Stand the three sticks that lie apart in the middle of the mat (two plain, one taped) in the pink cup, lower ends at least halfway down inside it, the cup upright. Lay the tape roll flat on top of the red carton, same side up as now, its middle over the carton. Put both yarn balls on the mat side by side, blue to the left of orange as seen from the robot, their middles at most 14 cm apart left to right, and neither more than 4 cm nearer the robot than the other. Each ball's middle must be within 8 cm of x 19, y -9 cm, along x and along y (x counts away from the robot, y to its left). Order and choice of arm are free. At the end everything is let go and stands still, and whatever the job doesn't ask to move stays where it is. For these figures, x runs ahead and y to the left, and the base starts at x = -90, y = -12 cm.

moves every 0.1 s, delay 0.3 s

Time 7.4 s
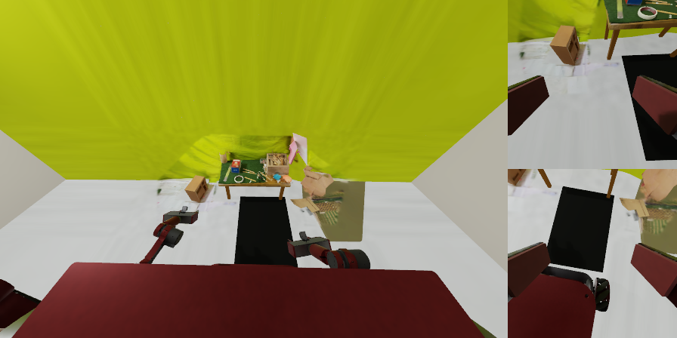C543 R557692320492585552599500516092e580655209 L401709370502571571600503494091e390659241 E500543

L571466495496530513500e494495537
L571464485496532516500e495493541
L563466475497534519500e495490542
L554468467497535521500e495488541
L541473461498534522500e496487540
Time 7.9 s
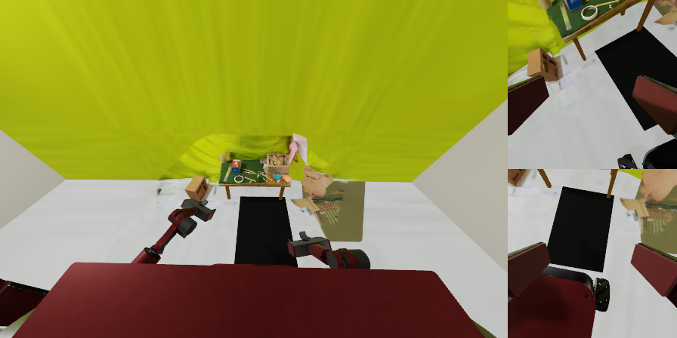C543 R557692320492585552599500516092e580655209 L434695370517578561585520451091e388658257 E500543

L528477460499532522500e497486536
L515482463499528521500e498487531
L507486469499524518500e499488526
L501491478499517513500e499491518
L499494487500510508500e499494511
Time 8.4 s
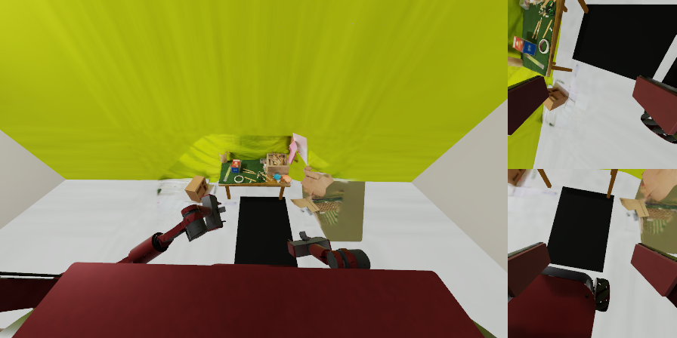C543 R557692320492585552599500516092e580655209 L457680350517587546526541412091e387652277 E500543

L500497496500504503500e500498504
hold
hold
hold
hold
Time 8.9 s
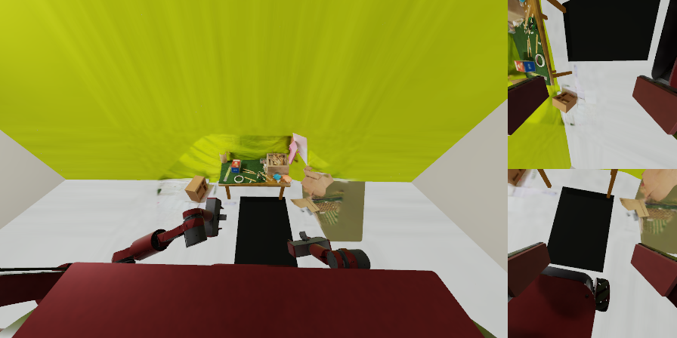C543 R557692320492585552599500516092e580655210 L458677341511590542498542409091e386648285 E500543

B505500499
B510499499
B515499500
B518499500
B519498500
B519498500
B519498500
B519498500
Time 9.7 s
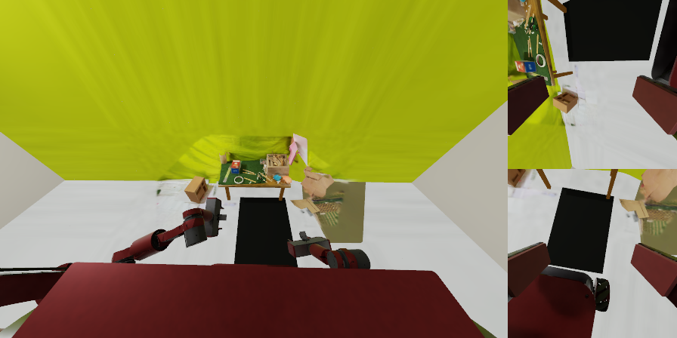C543 R558690321492585552599500516092e581653211 L458675343511590542498542409091e387646286 E500543

B520498500
B520497500
B520497500
B519497500
B519498500
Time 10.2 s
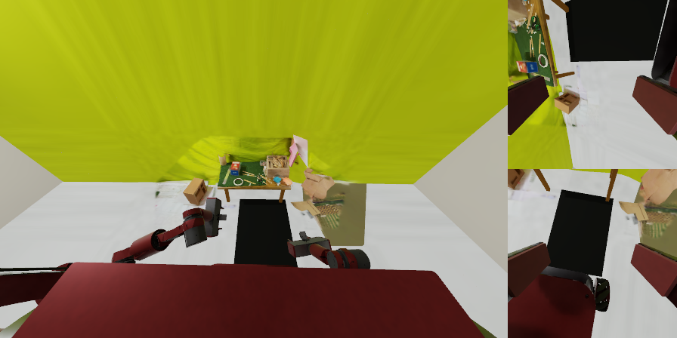C543 R555692322492585552599500515092e576656212 L455677345512590542498542409091e383649288 E500543

B519498500
B519498500
B519498500
B519498500
B519498500
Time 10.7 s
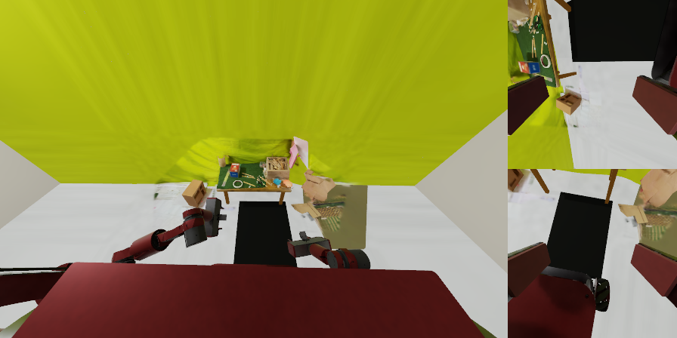C543 R556689319492585552599500515092e578652208 L457674341512590542497542409091e385645285 E500543

B519498500
B519497500
B519497500
B520497500
B520498500
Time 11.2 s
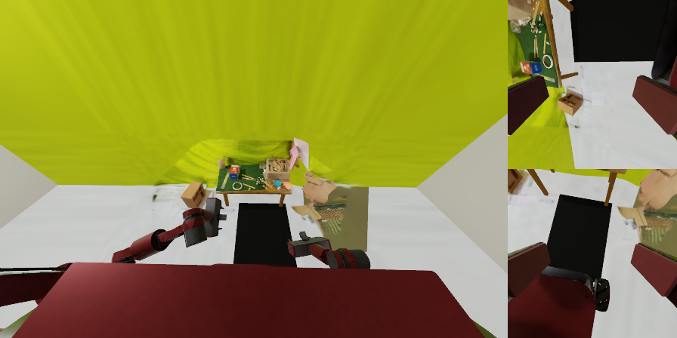C543 R558692321491585552599500516092e581656211 L458677342511590542499542409091e387649285 E500543

B520498500
B519498500
B519498500
B519497500
B519497500
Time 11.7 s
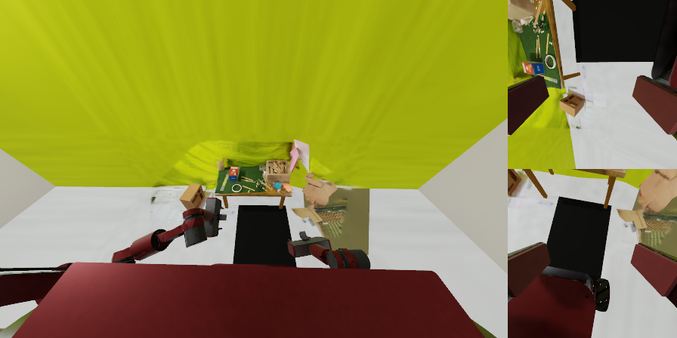C543 R557690320492585552599500515092e579653209 L457674342512590542498542409091e386646285 E500543

B519497500
B519498500
B519498500
B519498500
B519498500
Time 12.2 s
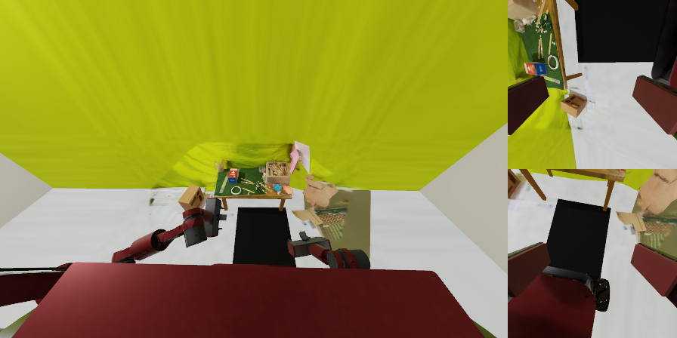C542 R559687322492585552599500515092e581651211 L459672344512590542498542409091e388644287 E500543

B519498500
B520498500
B520498500
B520497500
B519497500
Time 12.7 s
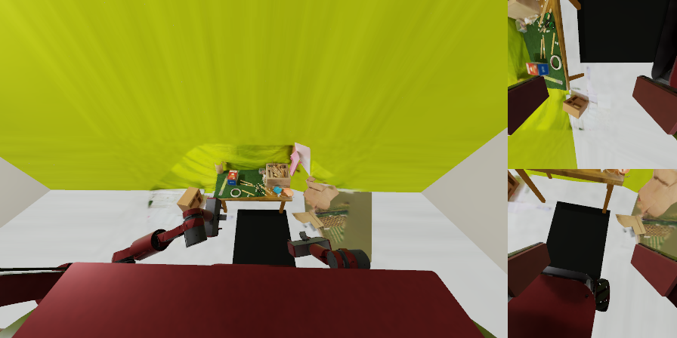C543 R556689320491585552599500516092e579653210 L457674342511590542499542409091e386646284 E500543

B519497500
B519498500
B519498500
B519498500
B519498500
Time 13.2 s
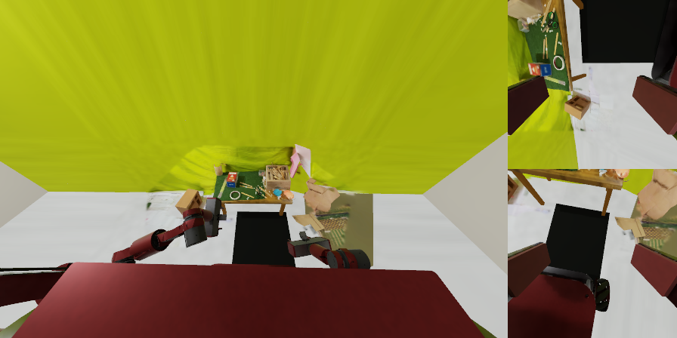C543 R562690323492585552599500515092e584653212 L463675345512590542498542409091e391646288 E500543

B519498500
B519497500
B519497500
B520497500
B520498500
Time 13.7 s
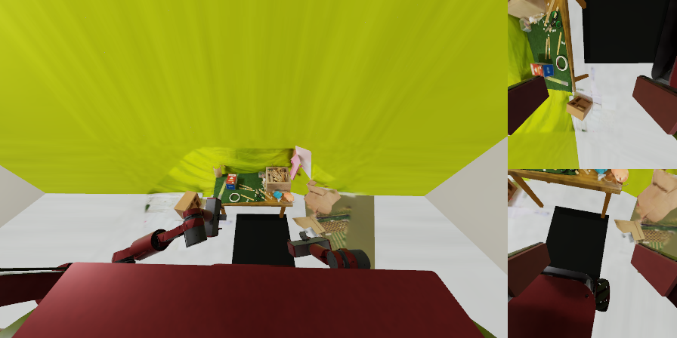C543 R557686320492585552599500516092e580650210 L457671342511590542498542409091e386643285 E500543

B520498500
B519498500
B519498500
B519498500
B519498500
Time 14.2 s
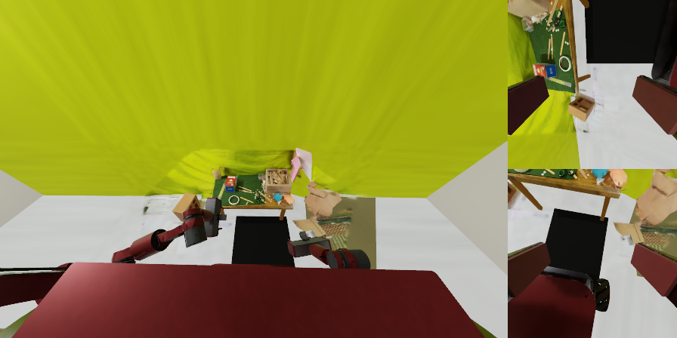C543 R557690322491585552599500516092e580653211 L457675343511590542499542409091e386646285 E500543

B519497500
B519497500
B519497500
B519498500
B520498500
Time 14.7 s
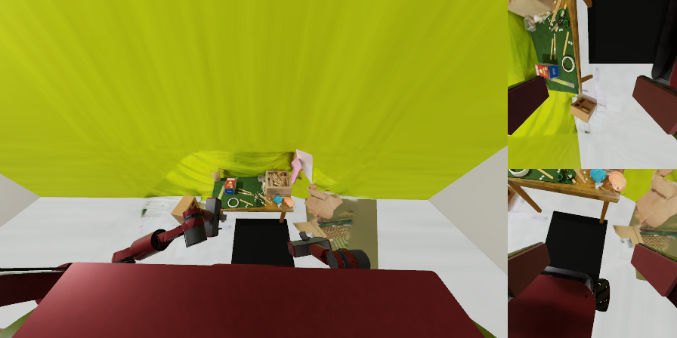C543 R559690321491585552599500517092e583654211 L459675341511590542499542409091e389647284 E500543

B520498500
B520498500
B519497500
B519497500
B519497500
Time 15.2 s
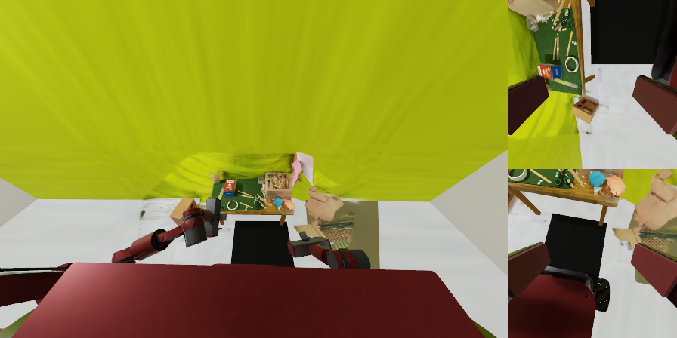C544 R559691321492585552599500515092e581655210 L459676343512590542498542409091e388648286 E500543

B519498500
B519498500
B519498500
B519498500
B519498500
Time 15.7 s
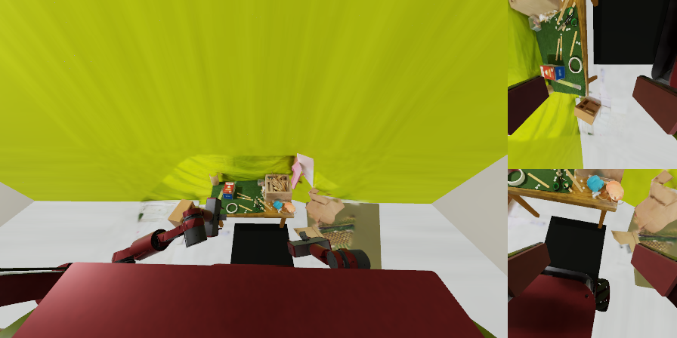C544 R559691321492585552599500516092e582655210 L460676342511590542498542409091e388648285 E500543

B519498500
B519498500
B519497500
B520497500
B520497500
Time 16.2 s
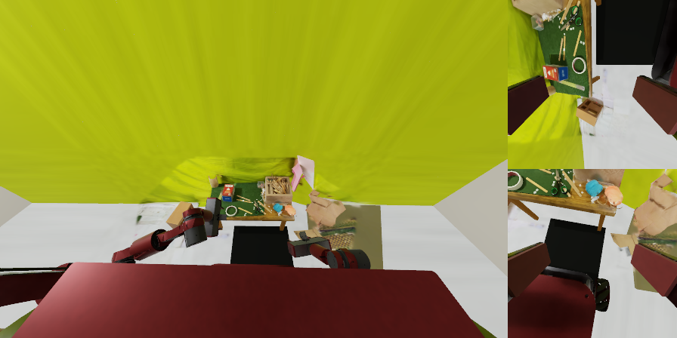C543 R557693320492585552599500516092e579657209 L457678342512590542498542409091e386650285 E500543

B520498500
B519498500
B519498500
B519498500
B519498500
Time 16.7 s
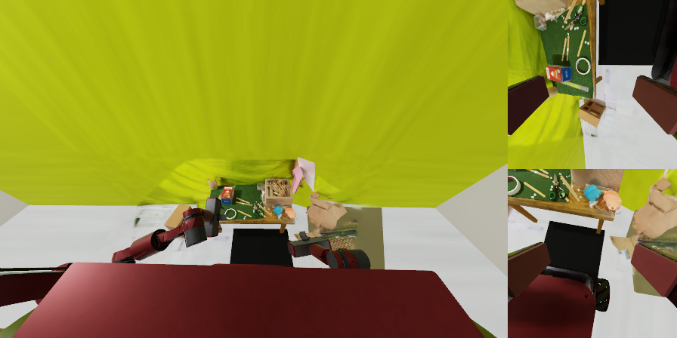C543 R560692320492585552599500516092e582655209 L460677341511590542498542409091e389648284 E500543

B519498500
B519497500
B519497500
B519497500
B520498500
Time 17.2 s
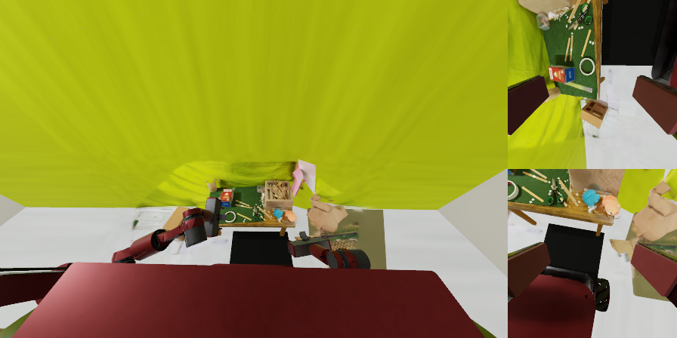C543 R556690321492585552599500516092e579653210 L457675342511590542498542409091e386646285 E500543

B520498500
B520498500
B519498500
B519498500
B519498500
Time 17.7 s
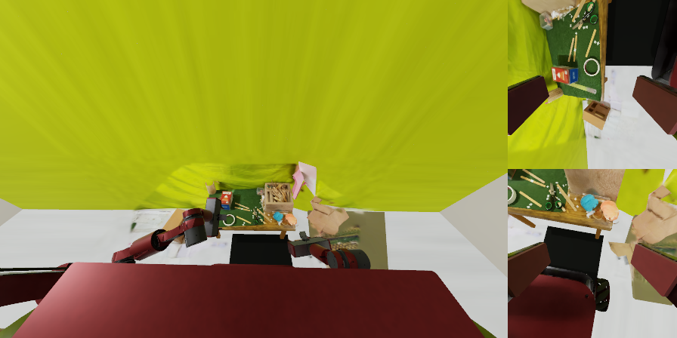C543 R560691322491585552598500517092e585655212 L460676342511590542500542409091e390648284 E500543

B519497500
B519497500
B519497500
B519498500
B519498500
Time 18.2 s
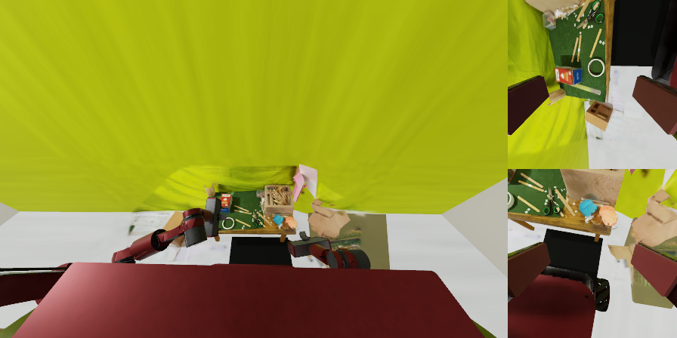C543 R558688322492585552599500515092e580652211 L459673344512590542498542409091e387645288 E500543

B520498500
B520498500
B520498500
B519497500
B519497500
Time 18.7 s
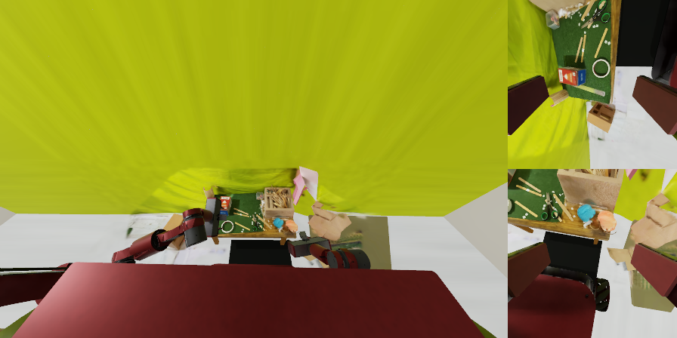C543 R558691319492585552599500515092e579655209 L459676342512590542497542409091e387648286 E500543

B519497500
B519498500
B519498500
B519498500
B519498500
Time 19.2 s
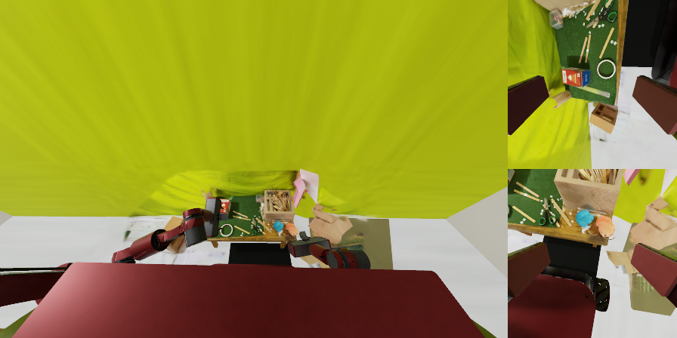C543 R560692317492585552599500516092e583656207 L460677338511590542498542409091e389649281 E500543

B519498500
B519498500
B519497500
B519497500
B520497500
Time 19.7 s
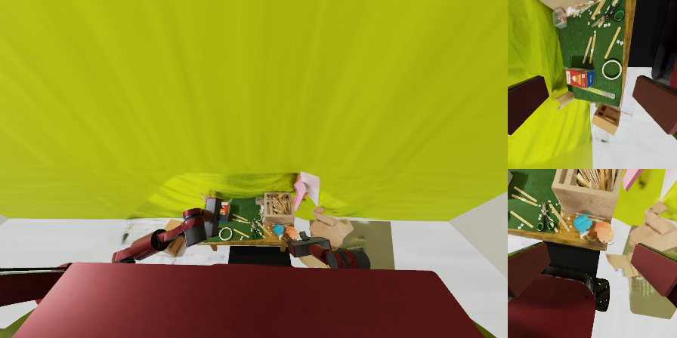C543 R557689321492585552599500516092e580652211 L458673343511590542498542409091e386645286 E500543

B520498500
B520498500
B519498500
B519498500
B519498500
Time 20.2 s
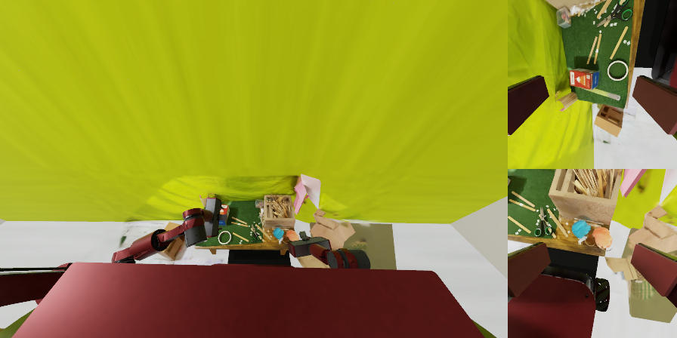C543 R560693324491585552599500517092e584656214 L460678345511590542499542409091e389649287 E500543

B519498500
B519497500
B519497500
B519497500
B519498500
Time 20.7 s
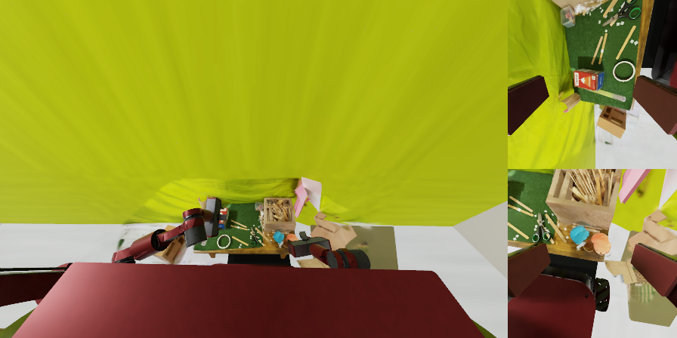C544 R555687323492585552599500516092e578650213 L456672345511590542498542409091e384643288 E500543

B515498500
B510499500
B505499500
hold
hold
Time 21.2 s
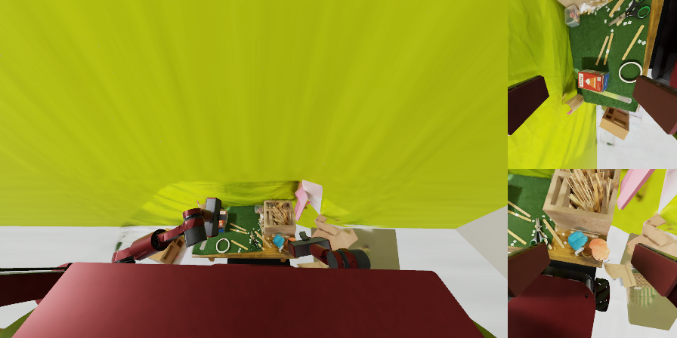C543 R557691319491585552599500516092e580654209 L457676340511590542499542409091e386647283 E500543

hold
B505500500
B509502500
B513503500
B516504500
B516505500
B516505500
B516505500
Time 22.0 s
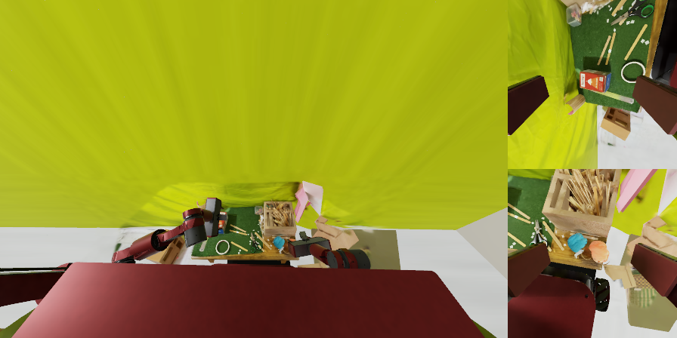C543 R556691319491585552599500516092e579654209 L457676341511590542499542409091e386647283 E500543

B512504500
B508503500
hold
hold
hold
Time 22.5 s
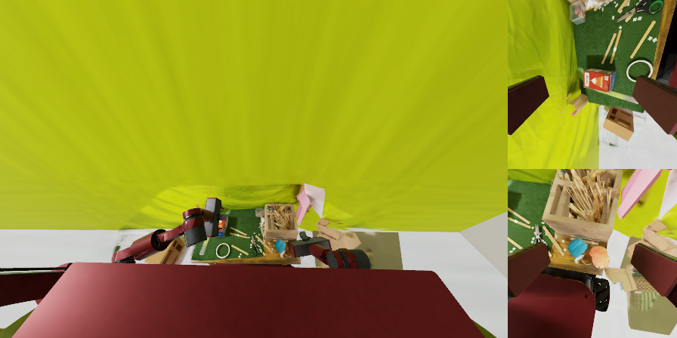C543 R560688320491585552599500517092e584651210 L460673340511590542499542409091e390644283 E500543

hold
L501503501e501500500
L504511504499501502500e504500501
L507521507497503504500e508499504
L510529510495505505500e512498506
L511536512494505505500e515498507
L512542512492505505500e517497508
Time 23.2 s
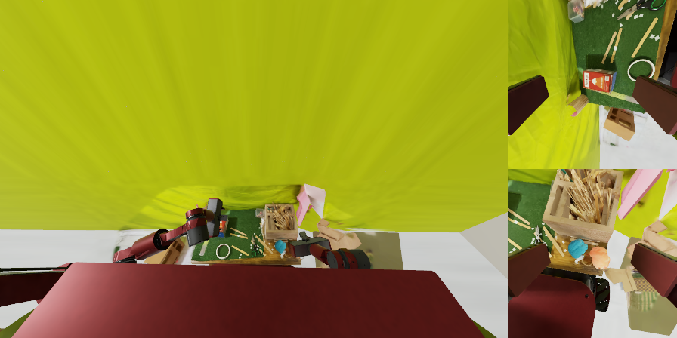C543 R563691323491585552599500516092e586654213 L465679345510591540496541409091e394647288 E500543

L510547511491505505500e519497509
L509549510490505504500e520496509
L506549507489504504500e521495509
L504547503489503503500e521495509
L502545500489502502500e519495508
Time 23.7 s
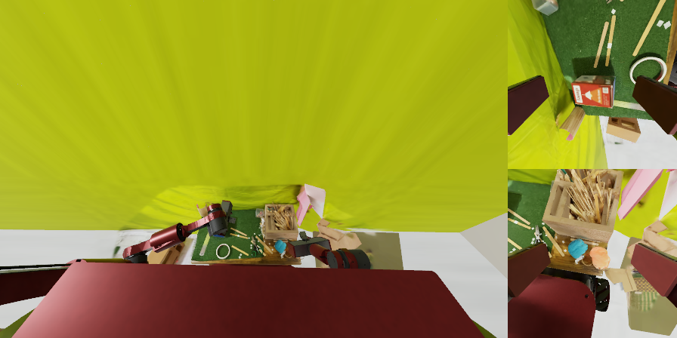C543 R563691323491585552599500516092e586654213 L470702351504596526483526405091e402646291 E500543

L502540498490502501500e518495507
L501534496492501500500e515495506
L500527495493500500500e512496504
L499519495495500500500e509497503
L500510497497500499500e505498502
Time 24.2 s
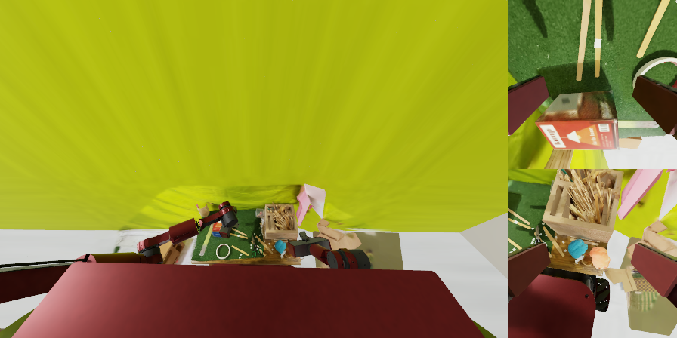C543 R563691323491585552599500516092e586654213 L471726352500600507477506403091e413643295 E500543

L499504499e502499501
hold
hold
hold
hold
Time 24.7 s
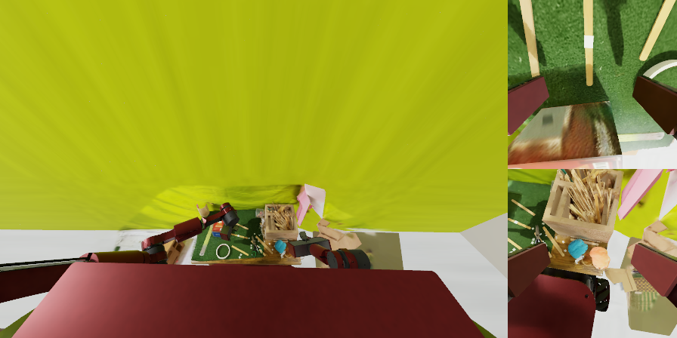C543 R563691323491585552599500516092e586654213 L471734350500600500477500403091e416642297 E500543

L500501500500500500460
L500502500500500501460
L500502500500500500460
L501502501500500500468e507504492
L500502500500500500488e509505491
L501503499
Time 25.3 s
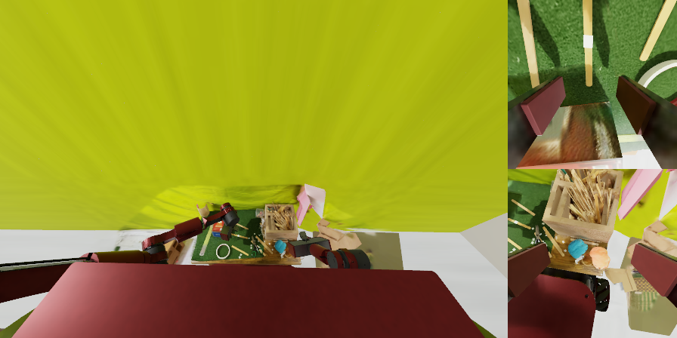C543 R563691323491585552599500516092e586654213 L471734350500600500477500403045e417642296 E500543

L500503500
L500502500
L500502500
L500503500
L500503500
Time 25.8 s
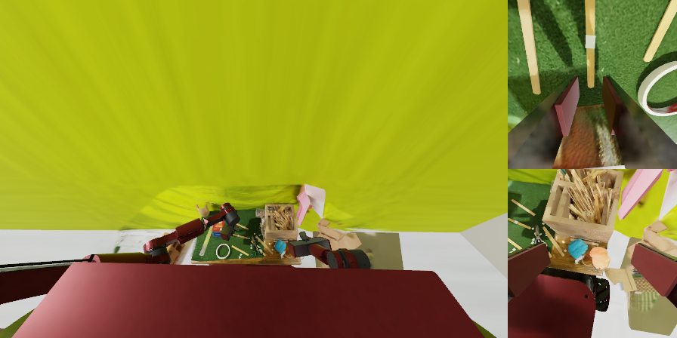C543 R563691323491585552599500516092e586654213 L471735350500600500477500403024e419643295 E500543

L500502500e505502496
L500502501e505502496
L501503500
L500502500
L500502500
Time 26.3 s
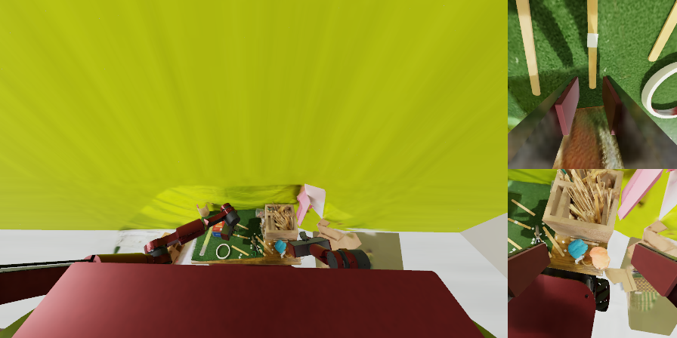C543 R563691323491585552599500516092e586654213 L471736351500600500477500403024e420643294 E500543

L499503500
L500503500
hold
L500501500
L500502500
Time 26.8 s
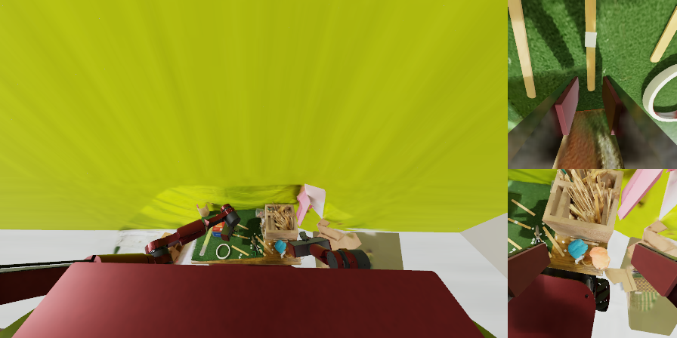C543 R563691323491585552599500516092e586654213 L471738351500600500477500403024e421643294 E500543

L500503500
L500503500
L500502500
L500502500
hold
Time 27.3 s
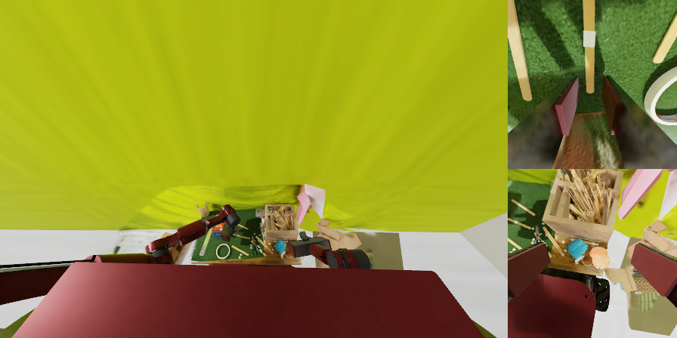C543 R563691323491585552599500516092e586654213 L471739350500600500477500403024e421643294 E500543

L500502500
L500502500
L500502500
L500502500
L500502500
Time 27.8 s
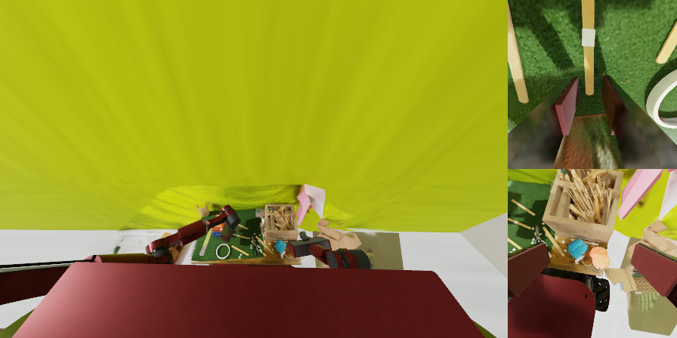C543 R563691323491585552599500516092e586654213 L471740350500600500477500403024e422643294 E500543

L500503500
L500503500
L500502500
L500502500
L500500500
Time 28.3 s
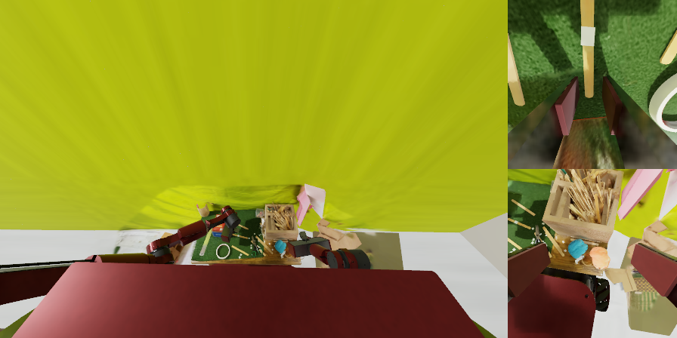C543 R563691323491585552599500516092e586654213 L471741350500600500477500403024e422643294 E500543

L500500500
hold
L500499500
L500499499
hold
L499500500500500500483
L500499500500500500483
